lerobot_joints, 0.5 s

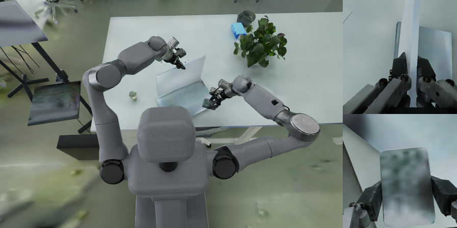R joints -116 -17 75 101 47 -29 -54, 450 -278 128, 13 40 -90, 95 -31 0, 60. L joints 114 85 -74 -68 -122 34 26, 624 -116 286, 25 -52 -82, -86 -51 7, 9. Camera -164 -6 1192, 46 -2 -89, -4 -100 0
{"right_j1.pos": -116.4, "right_j2.pos": -16.7, "right_j3.pos": 75.1, "right_j4.pos": 101.0, "right_j5.pos": 47.3, "right_j6.pos": -29.2, "right_j7.pos": -54.2, "right_grip.pos": 68, "left_j1.pos": 113.7, "left_j2.pos": 85.5, "left_j3.pos": -73.9, "left_j4.pos": -67.8, "left_j5.pos": -122.4, "left_j6.pos": 33.8, "left_j7.pos": 26.3, "left_grip.pos": 10}

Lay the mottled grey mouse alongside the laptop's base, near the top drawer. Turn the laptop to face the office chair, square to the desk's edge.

{"right_j1.pos": -116.4, "right_j2.pos": -16.7, "right_j3.pos": 75.1, "right_j4.pos": 101.0, "right_j5.pos": 47.3, "right_j6.pos": -29.2, "right_j7.pos": -54.2, "right_grip.pos": 21, "left_j1.pos": 115.0, "left_j2.pos": 86.8, "left_j3.pos": -74.1, "left_j4.pos": -62.7, "left_j5.pos": -117.5, "left_j6.pos": 32.6, "left_j7.pos": 34.9, "left_grip.pos": 0}
